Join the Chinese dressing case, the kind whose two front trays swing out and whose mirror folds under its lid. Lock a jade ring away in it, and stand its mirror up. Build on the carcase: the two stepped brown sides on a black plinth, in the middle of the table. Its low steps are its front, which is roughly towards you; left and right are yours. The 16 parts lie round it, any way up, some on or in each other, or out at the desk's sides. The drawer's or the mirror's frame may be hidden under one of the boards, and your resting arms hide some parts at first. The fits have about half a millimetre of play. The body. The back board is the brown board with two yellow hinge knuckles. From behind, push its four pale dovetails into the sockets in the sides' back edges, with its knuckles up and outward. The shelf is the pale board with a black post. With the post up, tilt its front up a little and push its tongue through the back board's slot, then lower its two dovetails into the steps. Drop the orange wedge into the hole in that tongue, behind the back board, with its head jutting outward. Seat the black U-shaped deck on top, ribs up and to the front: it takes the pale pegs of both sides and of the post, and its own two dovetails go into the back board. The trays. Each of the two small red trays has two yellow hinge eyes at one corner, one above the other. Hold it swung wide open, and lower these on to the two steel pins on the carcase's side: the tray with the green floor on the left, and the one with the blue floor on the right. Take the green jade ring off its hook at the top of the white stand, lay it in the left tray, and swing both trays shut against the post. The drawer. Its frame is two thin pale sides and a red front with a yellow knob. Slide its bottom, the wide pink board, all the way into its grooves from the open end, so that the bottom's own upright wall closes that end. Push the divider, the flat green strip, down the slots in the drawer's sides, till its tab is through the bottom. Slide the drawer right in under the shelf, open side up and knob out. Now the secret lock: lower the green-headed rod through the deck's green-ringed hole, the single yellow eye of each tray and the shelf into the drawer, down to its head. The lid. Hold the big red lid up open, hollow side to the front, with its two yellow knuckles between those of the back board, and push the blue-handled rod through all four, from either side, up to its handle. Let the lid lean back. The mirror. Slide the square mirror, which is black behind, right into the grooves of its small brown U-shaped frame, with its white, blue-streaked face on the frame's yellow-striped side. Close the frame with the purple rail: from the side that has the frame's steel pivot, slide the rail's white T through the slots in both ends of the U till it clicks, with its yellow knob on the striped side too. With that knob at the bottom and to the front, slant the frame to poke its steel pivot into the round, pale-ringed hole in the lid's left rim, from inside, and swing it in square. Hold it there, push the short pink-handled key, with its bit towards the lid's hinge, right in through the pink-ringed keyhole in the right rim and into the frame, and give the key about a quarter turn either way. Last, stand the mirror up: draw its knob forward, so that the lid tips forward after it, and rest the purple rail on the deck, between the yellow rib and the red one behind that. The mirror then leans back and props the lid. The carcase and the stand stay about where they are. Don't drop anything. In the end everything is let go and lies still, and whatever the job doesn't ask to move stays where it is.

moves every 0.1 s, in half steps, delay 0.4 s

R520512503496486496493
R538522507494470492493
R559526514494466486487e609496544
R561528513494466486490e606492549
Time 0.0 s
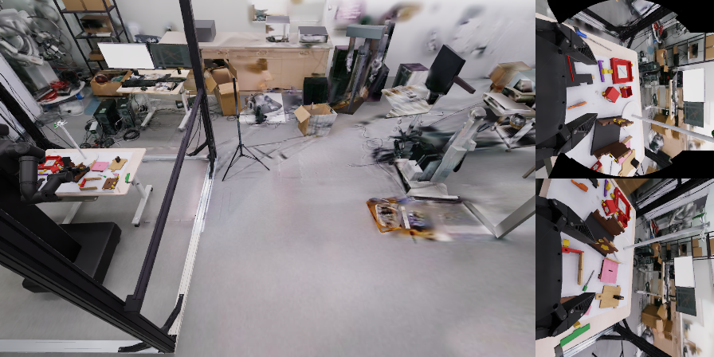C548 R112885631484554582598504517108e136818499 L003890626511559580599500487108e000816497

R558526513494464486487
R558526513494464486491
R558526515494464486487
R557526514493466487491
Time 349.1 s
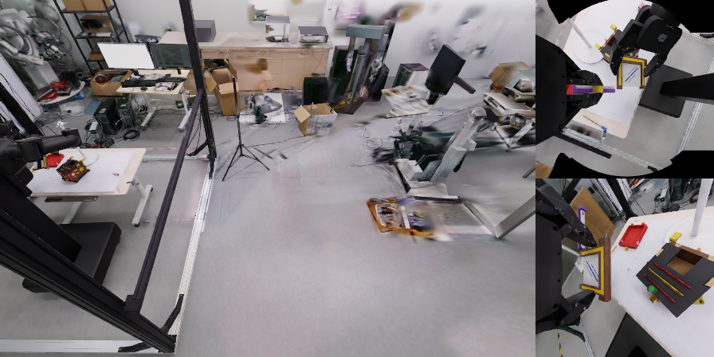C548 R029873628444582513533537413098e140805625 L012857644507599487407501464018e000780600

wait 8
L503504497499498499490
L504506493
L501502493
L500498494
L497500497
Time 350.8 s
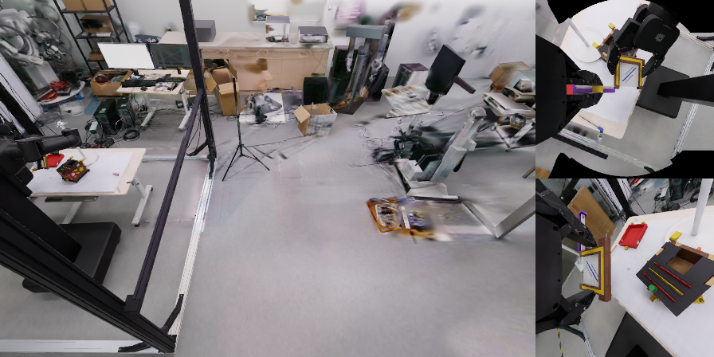C548 R029873627444582513534537413098e140805625 L013858642508599486407502463018e000780600

L506500500
L504498499
L501496496
L500498497
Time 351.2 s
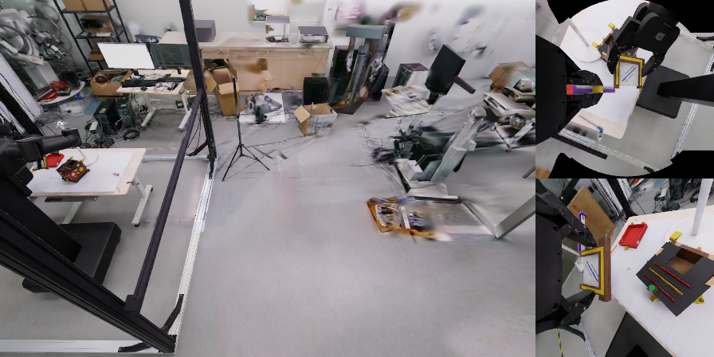C548 R029873627444582513534537413098e140805625 L012858642508599485407502462018e000780599

L499500499
L500502500
L503502500
L504502496
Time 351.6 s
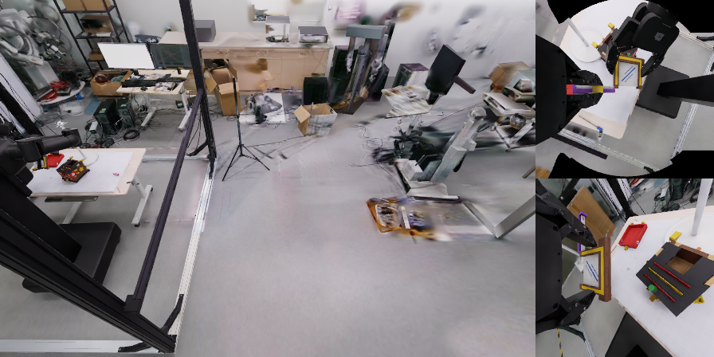C548 R029873627444582513534537413098e140805625 L013858641508599486407502462018e000781599

L504502493
L504504490
L506504489
L503502492
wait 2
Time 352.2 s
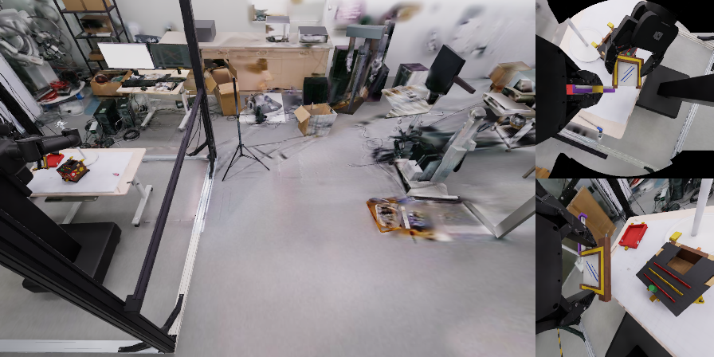C548 R029873628444582513534537413098e140805625 L013859640507599486407502463018e000781599

hold
hold
L506504489
L510508479
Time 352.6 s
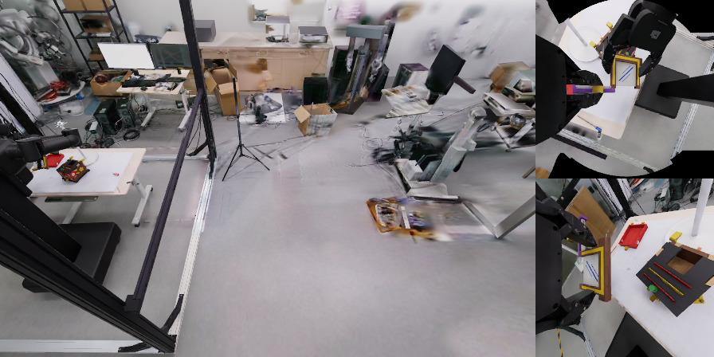C548 R029873628444582513534537413098e140805625 L013859639507599486407502463018e000781598

L513510473
L513510473
L513510473
L513510473
L513510473
L511512472
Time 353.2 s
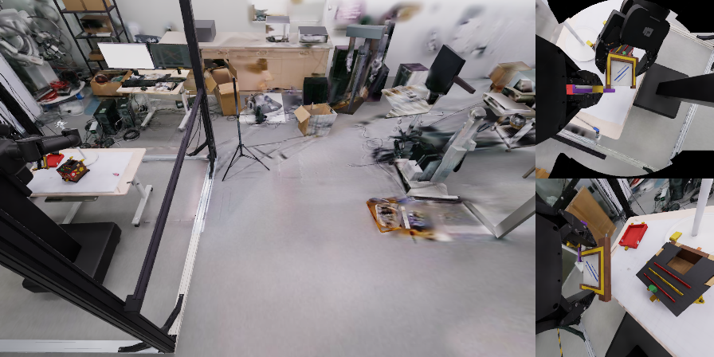C548 R029873628444582513534537413098e140805625 L015861634507599486407501463018e000782597

L513510473
L511508475
R497498506 L511508475
R497496508 L511506477
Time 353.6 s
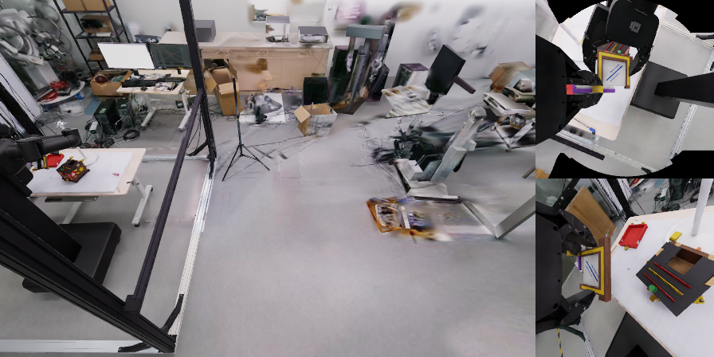C548 R029873627444582513534536413098e140805625 L017863631507599487407502462018e000782596

R497494511 L513506476
R496492513 L513506473
R494492514 L514508469494502497490
R494492517 L515508467494502497490
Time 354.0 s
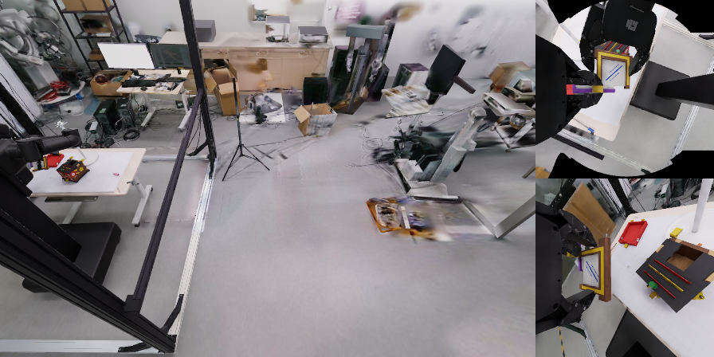C548 R030874626445583511535535413098e140805625 L018864629507599488408501461018e000783596

R493490518506504503490 L514506472494504497490
R492488520506504503490 L511504475494504497490
R492486523504502504490 L511504477494504497490
R492486523504502504490 L510502479496504499490
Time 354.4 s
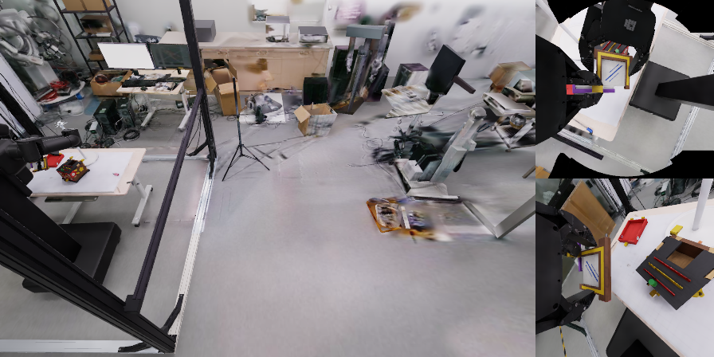C548 R030875624445583510535534413098e140805625 L018865627507599488408501460017e000783595

R490486524507502504490 L511502480496504499490
R490486524507504504490 L511502480494504497490
R492486525507504504490 L511502480494504497490
R493486524507502504490 L511502480494504497490
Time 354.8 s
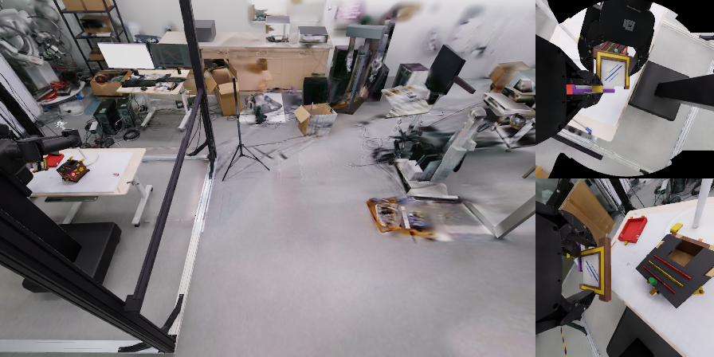C548 R030875624446583509535533412098e140805625 L018865627507599488408501460017e000783595

R493486524507502504490 L511502480496504499490
R492486525507502504490 L510502482496504499490
R490486524506502503490 L510502482496506499490
R492486523506504503490 L510502482494506497490
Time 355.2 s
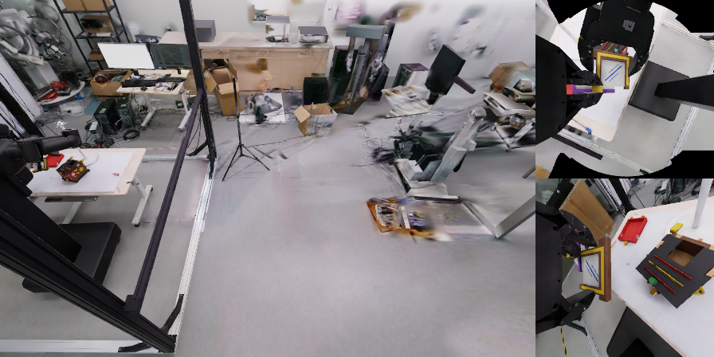C548 R030875624445583510535533412098e140805625 L018865627507599488408501460017e000783595

R492486525507504504490 L510502482494504497490
R492486525507502504490 L510502482496504499490
R492486525507502504490 L510502482
R490486524507502504490 L510502482496504499490
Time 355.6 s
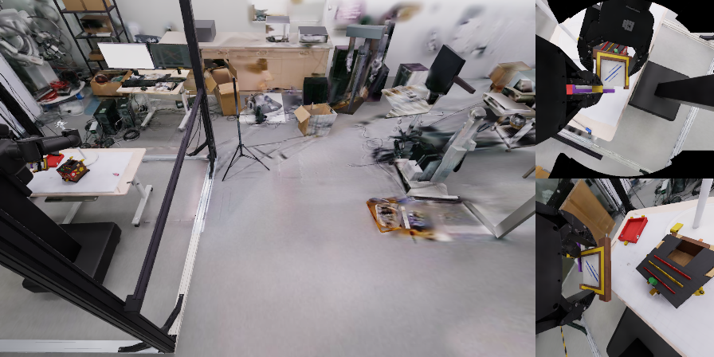C548 R030875624446583509535533413098e140805625 L018865627507599488408501461017e000783595

R492486523507504504490 L510502482496504499490
R492486523506504503490 L510502482496504499490
R490486524504502504490 L510502482496504499490
R492486525504502504490 L510502482496504499490
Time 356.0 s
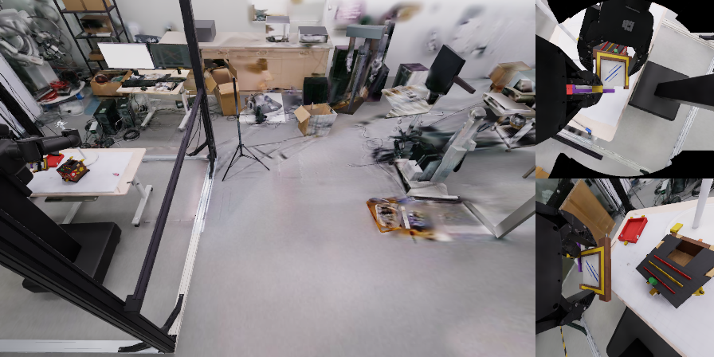C548 R030875624446583510535533413098e140805625 L018865627507599488408501460017e000783595

R492486525507502504490 L510502482494504497490
R492486525507504504490 L510502482494504497490
R492486525507504504490 L510502482496504499490
R492486525507502504490 L510502482496504499490
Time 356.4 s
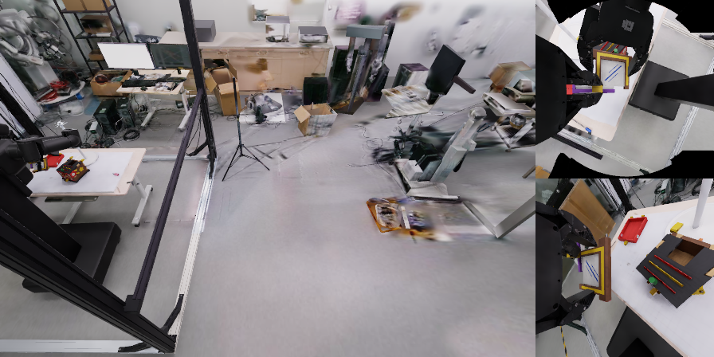C548 R030875624445583509535533412098e140805625 L018865627506599488408501460017e000783595

R493484524507502504490 L510502482496504499490
R493486524507504504490 L510502482496504499490
R492486525507504504490 L510502482496504499490
R492486525506502503490 L508502483496504499490
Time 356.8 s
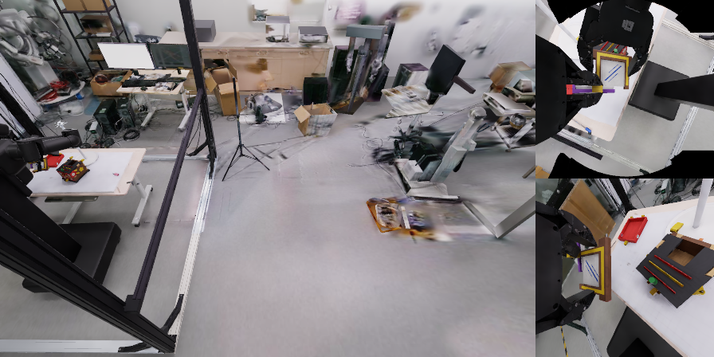C548 R030876624445583509535533412098e140805625 L018865627507599488408501460017e000783595

R492486525506502503490 L508502483496504499490
R492486525507504504490 L508502483496504499490
R492486525507504504490 L508502483496504499490
R493486524507504504490 L508502483496504499490
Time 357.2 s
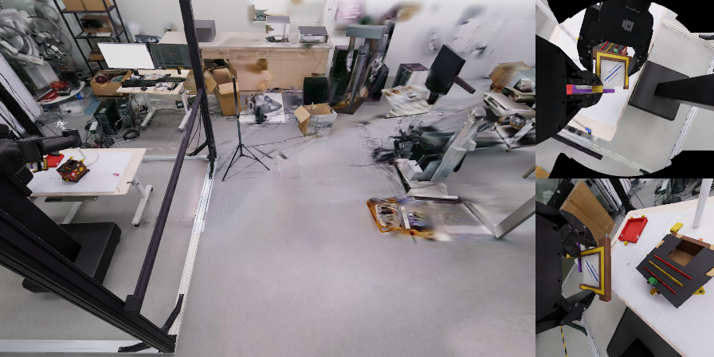C548 R030875624445583509535533412098e140805624 L019865626507599488408501460017e000783595

R493486524506502503490 L508502483496504499490
R492486523506502503490 L508502483496504499490
R492486525506502503490 L504498493496504499490
R492486525507504504490 L500496503496504499490
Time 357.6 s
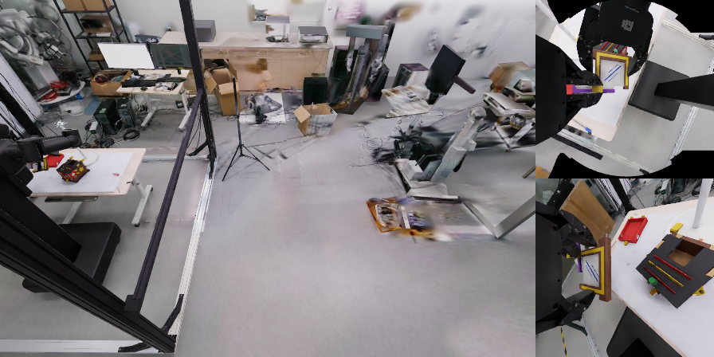C548 R030875624445583510535533413098e140805625 L019865626507599488408501461017e000783595

R493486524507504504490 L499494510
R493488518506502503490 L499494510
R494490514 L497494508
R496492513 L497496506
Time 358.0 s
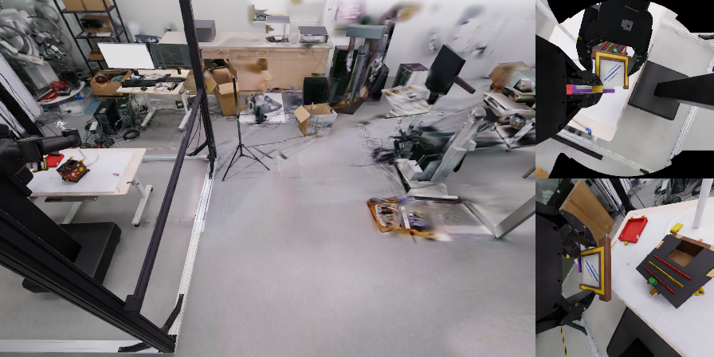C548 R030875625445583510535534413098e140805625 L018865627507599487408501461017e000783595

R497492508 L496496507
R497494506 L496496510
R497494506 L496496513
R499496504 L494496514
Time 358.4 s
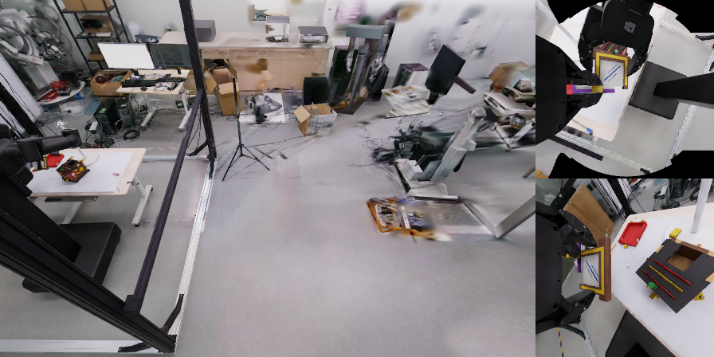C548 R029874626444582512534536413098e140805625 L018864629507599486407502462017e000783596

L494496511
L496498507
L496500507
L496500507
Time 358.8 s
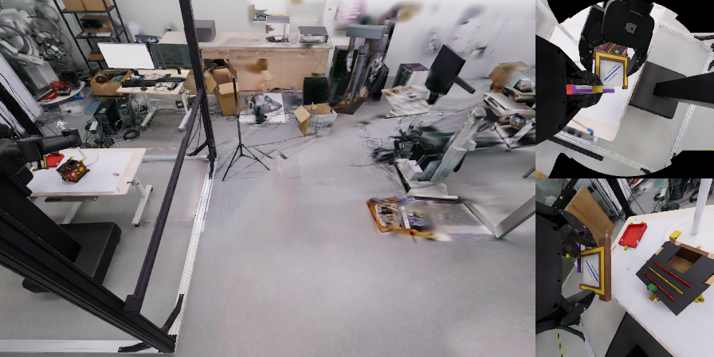C548 R029874628444582514533537413098e140805625 L018863630508599485407502463017e000782597

L496500504
L496500504
L496500504
L496500504
L496500504
L496500504
L496500504
L497500503
L497500503
L497500503
L497500503
L499500501500500500514
L500500500499500499505
L501496499
L503492497
L503494497
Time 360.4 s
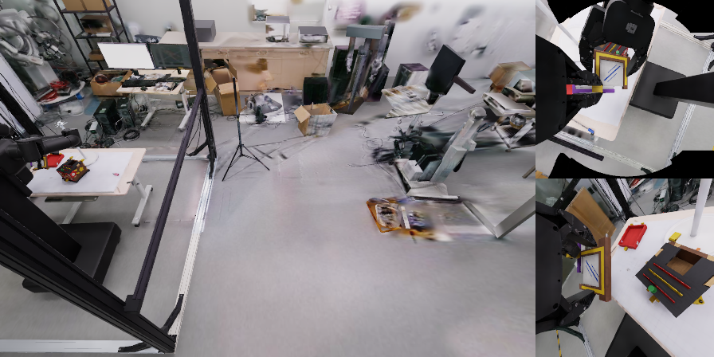C548 R029873628444582514533537413098e140805625 L018863630508599485407502463017e000782597

L504496499
L504498499501500499479
L504498499501500499479
L501498499500500500485
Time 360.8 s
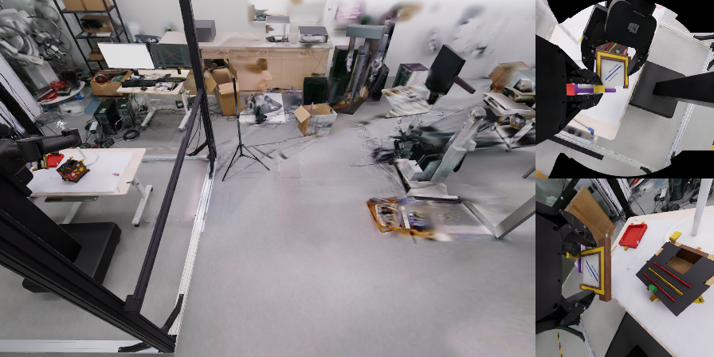C548 R029873627444582513533537413098e140805625 L017862630507598484407501463022e000782597

L501498499500500500484
L503498500500500500484
hold
hold
